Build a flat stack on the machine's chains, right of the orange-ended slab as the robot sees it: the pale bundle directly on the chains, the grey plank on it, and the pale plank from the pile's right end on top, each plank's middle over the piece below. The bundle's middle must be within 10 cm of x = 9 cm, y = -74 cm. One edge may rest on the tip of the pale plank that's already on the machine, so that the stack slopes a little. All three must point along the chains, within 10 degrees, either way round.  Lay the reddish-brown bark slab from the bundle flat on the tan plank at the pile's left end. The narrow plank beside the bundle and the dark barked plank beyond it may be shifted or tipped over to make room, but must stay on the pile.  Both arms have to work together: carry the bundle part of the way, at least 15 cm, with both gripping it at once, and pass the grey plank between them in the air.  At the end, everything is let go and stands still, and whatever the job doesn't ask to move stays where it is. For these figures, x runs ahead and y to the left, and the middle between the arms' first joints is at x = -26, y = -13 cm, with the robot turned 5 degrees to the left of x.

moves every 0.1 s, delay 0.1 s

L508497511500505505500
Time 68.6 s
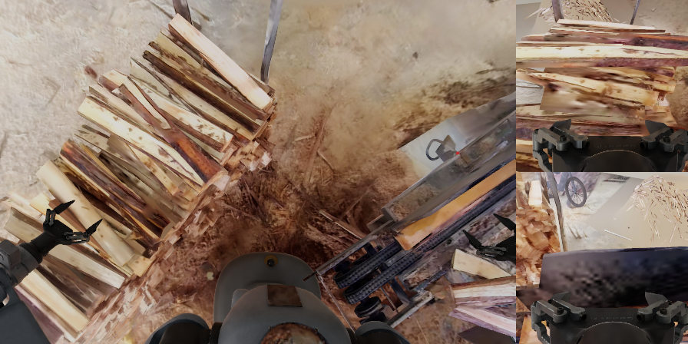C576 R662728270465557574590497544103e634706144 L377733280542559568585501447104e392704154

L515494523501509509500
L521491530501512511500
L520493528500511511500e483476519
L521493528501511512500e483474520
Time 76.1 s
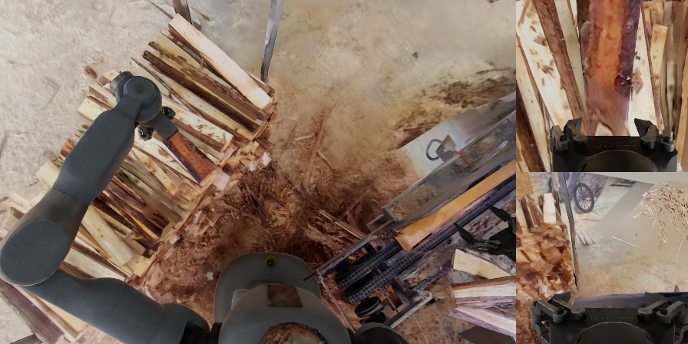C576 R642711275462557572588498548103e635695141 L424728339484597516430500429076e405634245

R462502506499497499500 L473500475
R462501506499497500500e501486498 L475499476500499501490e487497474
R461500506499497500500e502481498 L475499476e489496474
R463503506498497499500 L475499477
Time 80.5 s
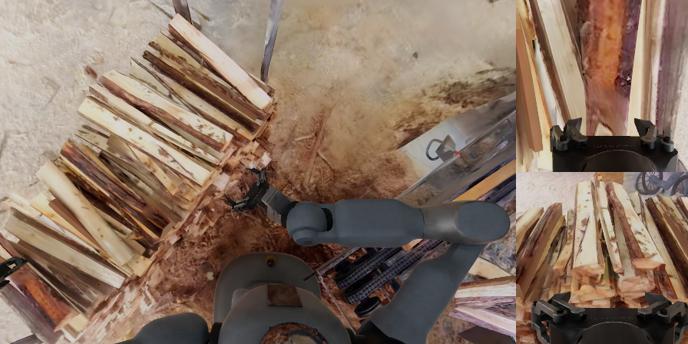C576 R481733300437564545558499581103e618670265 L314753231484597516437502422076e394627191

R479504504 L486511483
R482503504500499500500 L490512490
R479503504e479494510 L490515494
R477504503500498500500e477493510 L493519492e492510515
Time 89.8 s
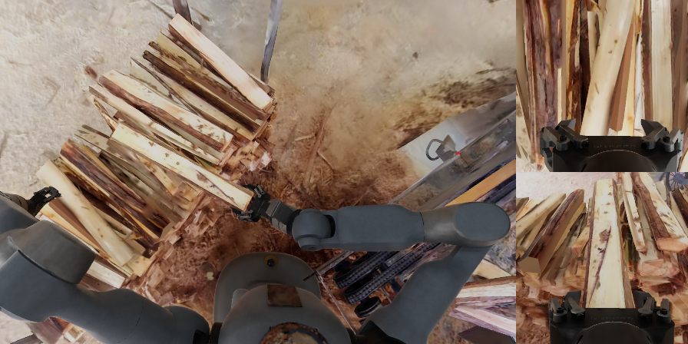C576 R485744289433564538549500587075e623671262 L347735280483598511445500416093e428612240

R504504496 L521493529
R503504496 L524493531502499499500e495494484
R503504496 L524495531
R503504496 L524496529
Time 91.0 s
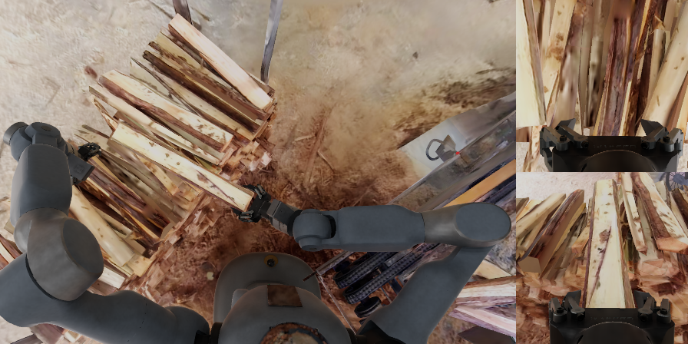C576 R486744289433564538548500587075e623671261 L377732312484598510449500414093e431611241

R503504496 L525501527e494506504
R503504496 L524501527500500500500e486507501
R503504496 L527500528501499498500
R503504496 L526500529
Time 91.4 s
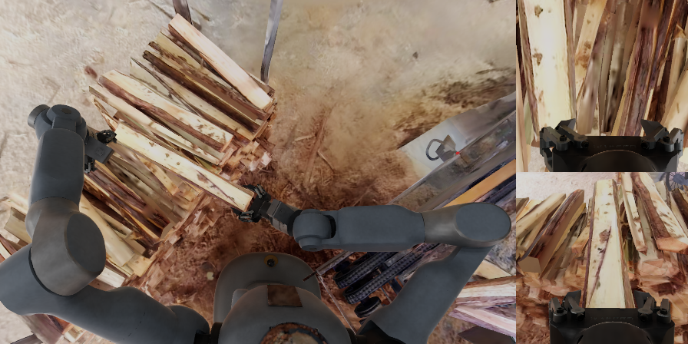C576 R486744289433564538548500587075e623671261 L388732322484598509451500413093e430613244

R502504496 L514500517e493506504
R502504496 L512500515e487507501
R503504496 L515501516500499499500
R503504496 L519500519
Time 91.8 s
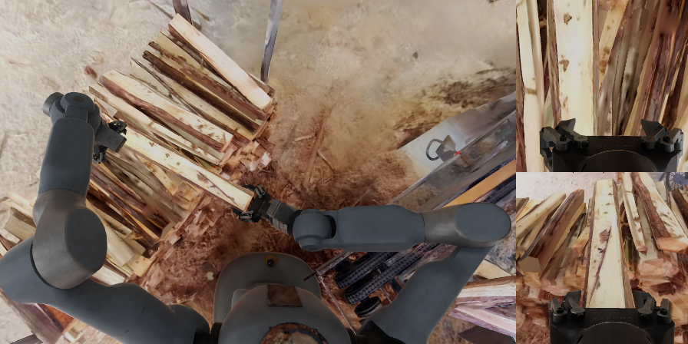C576 R486744289433564538548500587075e623671261 L395733329485598509451500413093e429615246

R502504496 L509500511e494505502
R502504496 L506500509e490505499
R503504496 L508500509
R503504496 L509499510
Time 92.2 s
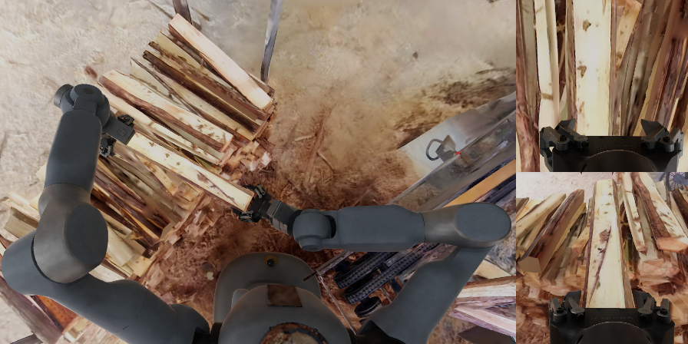C576 R486744289433564538548500587075e623671261 L398733332484598508451500413093e428617248

R502504496 L507500508
R502504496 L506500507e494504501
R503504496 L505500506e491505499
R503504496 L505500505
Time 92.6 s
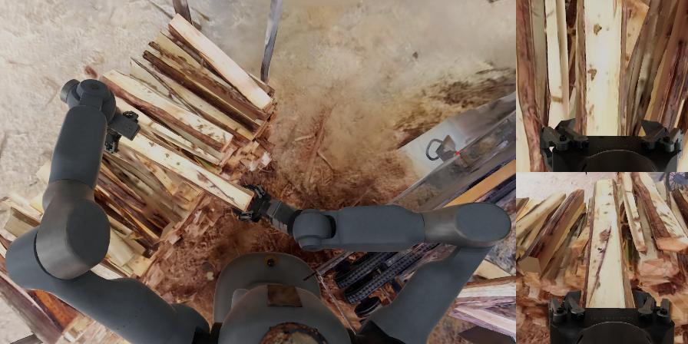C576 R486744289433564538548500587075e623671261 L400733334484598508451499413093e428618249

R502504496 L505500505500499500500
R502504496 L505500505
R503504496 L503500505
R503504496 L501500503e494503498
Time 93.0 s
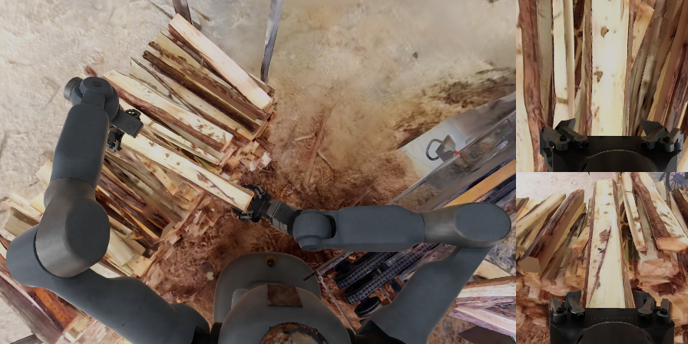C576 R486744289433564538548500587075e623671261 L402733336484598508452499412093e427619250

R502504496 Le494502497
R502504496
R503504496
R503504496
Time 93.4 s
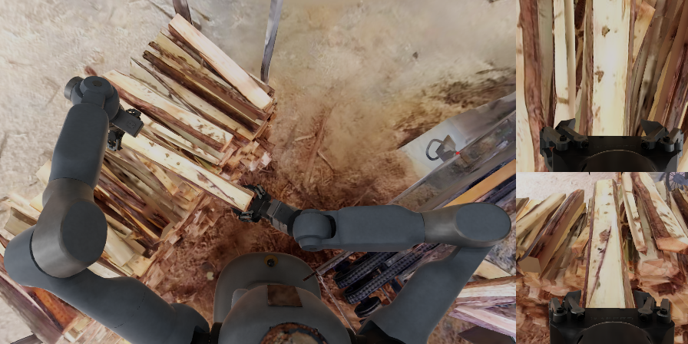C576 R486744289433564538548500587075e623671261 L402733336484598508452499412093e426620250

R502504496
R502504496
R503504496
R503504496
R502504496500499499514 L500506500500500500494
R502504496500499499513 L499512500500501500494
R490504503499500499512 L499516499
R476501512 L499516499
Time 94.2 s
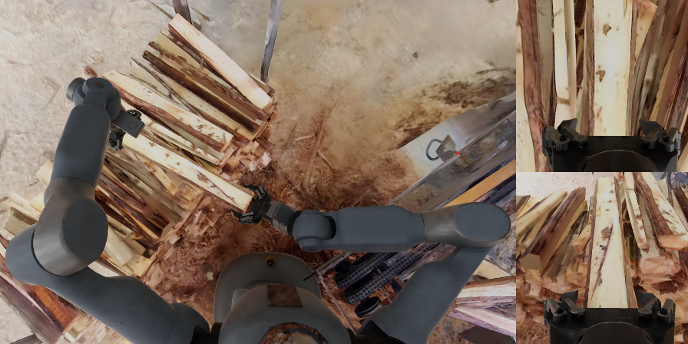C576 R484745289433565537548500588086e621671263 L401736337484598509451500413088e425621251

R470499517 L499514499e491507501
R470499518 L499512499e490507500
R470499519 L501511498
R470499519 L501511499
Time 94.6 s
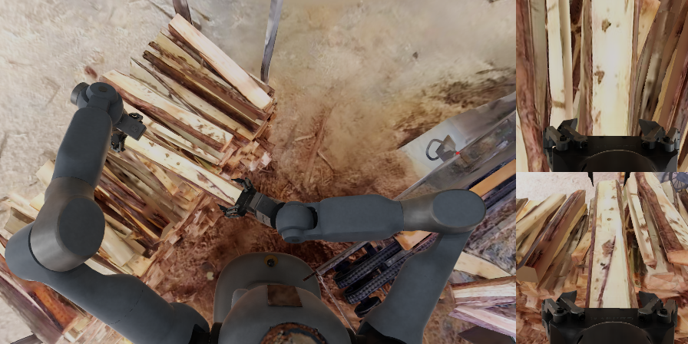C576 R472745295433564537548500588087e610672270 L401741336484598508451499413088e423623252

R471499519 L500510500
R470499518 L500509499
R470500517 L500507500
R470500518 L500506500
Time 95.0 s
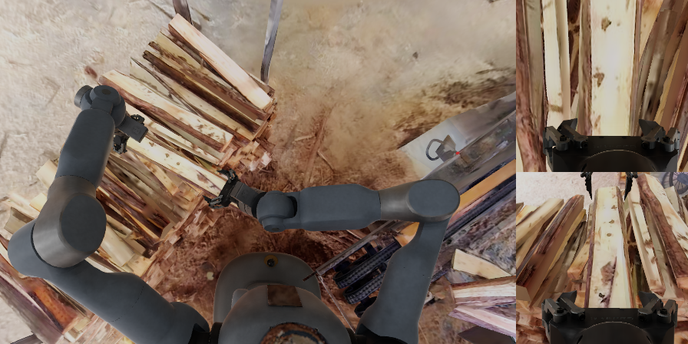C576 R462745301433564537548499588087e599673276 L401744337484598508451499413088e423624253

R470500518 L500505500
R470499519 L500504500e494503498
R472499517 L500503500e494502498
R477499515 L500502499
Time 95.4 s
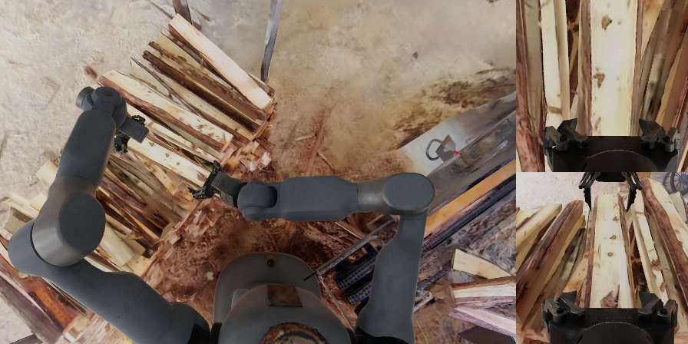C576 R448745309433564537548499588087e587674279 L400746337484598508451500413088e422625253

R482500512
R490500507
R492499506
R491499506
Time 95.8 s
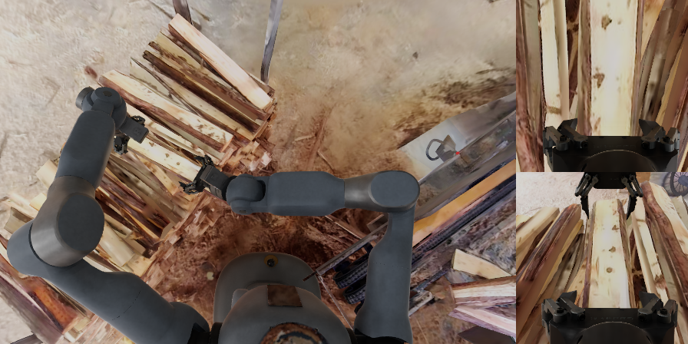C576 R443746312433564537548499588087e581675281 L400746337484598508451500413088e421626253

R491499506
R493499505
R494499504
R495499504
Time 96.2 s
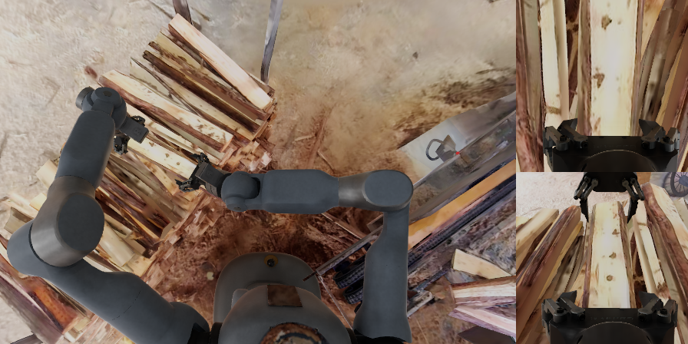C576 R440746314433564537548499588087e578675281 L400746337484598508451500413088e421626253

R495500503
R495499504
R495499504
R497499503e498505500
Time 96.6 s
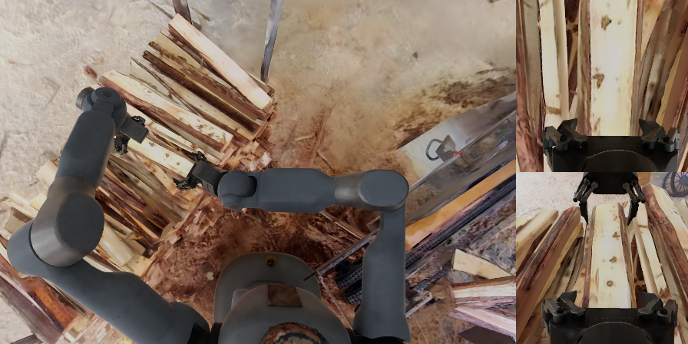C576 R438746315433564537548499588087e576676281 L401746336484598508451500413088e421626253

Re500505500
hold
R501499502
R501499502
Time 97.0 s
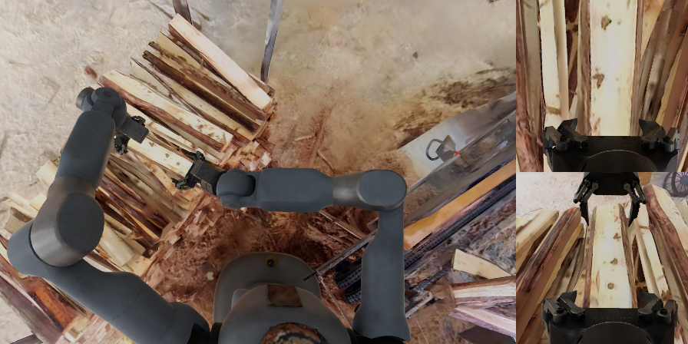C576 R437746315433564537548500588087e576677281 L401746336484598508451499413088e421626253

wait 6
R501500501500501500460 L501500501500500499460
R501500502500501500460 L501500502500500499460
R500500500500500500460 L500500502501500500460
R500500500500500500460 L501500503501500500460
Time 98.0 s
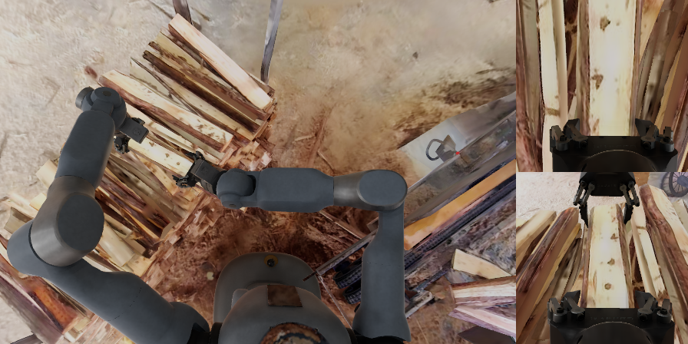C576 R438746316433564538549499587078e576676281 L401746336485598508451499413077e421626253

R500486500500500500460 L501489503501500500460
R500472500 L501478503501500500460
R503462501 L504467505
R506459501501501502490 L507465506501502501490
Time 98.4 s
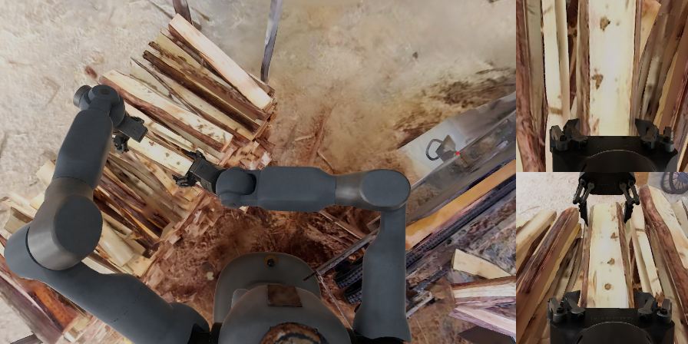C576 R439741315435566537549500587078e577674281 L402742336485599507451499413077e422624252

R515467501501503502490 L518472508501503501490e502492493
R523474501501504502490e522476494 L526479510501504501490e503494496
R515484500e514478495 L518490507
R516488500501502501490 L518494507501503500490
